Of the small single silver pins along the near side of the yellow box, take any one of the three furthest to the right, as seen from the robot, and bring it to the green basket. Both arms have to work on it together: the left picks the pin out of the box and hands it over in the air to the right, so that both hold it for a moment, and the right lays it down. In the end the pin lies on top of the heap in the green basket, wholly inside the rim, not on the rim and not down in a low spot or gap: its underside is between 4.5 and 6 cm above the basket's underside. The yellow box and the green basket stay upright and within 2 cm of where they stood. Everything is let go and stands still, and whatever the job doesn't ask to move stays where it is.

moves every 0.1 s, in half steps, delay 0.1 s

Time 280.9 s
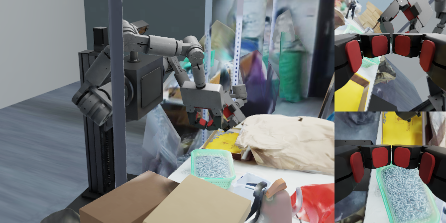C520 R549681677518587545593500463001e464566616 L562680696456494411434435537001e547694819 E500530

L499522498495498465500
L501522497493498466500
L502522499493496466500
L500520500494496464500
L500520500494496464500
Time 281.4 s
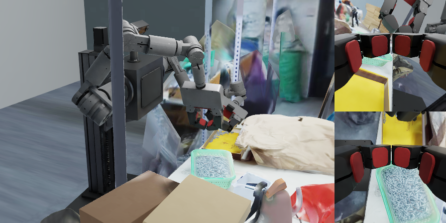C520 R549681677518587545593500463001e464566616 L562684696457503410416462539001e546695819 E500530

L500520500493496466500
L500524500493496466500
L500526500495496465500
L502528499495496465500
L502520499496498480500
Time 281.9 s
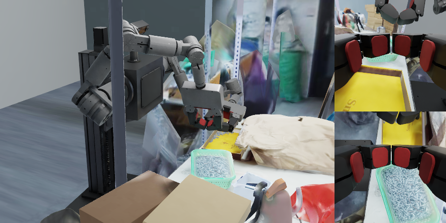C520 R549681677518587545593500463001e464566616 L562690696463511408407493537001e542697821 E500530

L500520500498500490500
L500526500499500492500
L500530500498498490500
L502530499498498490500e482512492
L502530499498498490500
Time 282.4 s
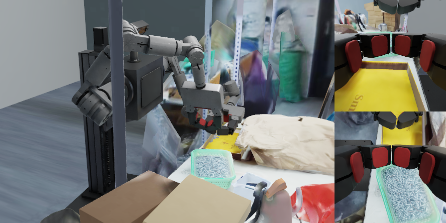C520 R549681677518587545593500463001e464566616 L563696696465512407407503536001e539699821 E500530

L499518498
L500518500
L504524499
L504530499
L504528499
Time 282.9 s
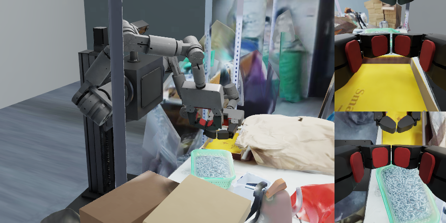C520 R549681677518587545593500463001e464566616 L563702696465513407407505535001e537701819 E500530

L503526497
L503524497
L504522499
L502514499
L506508498
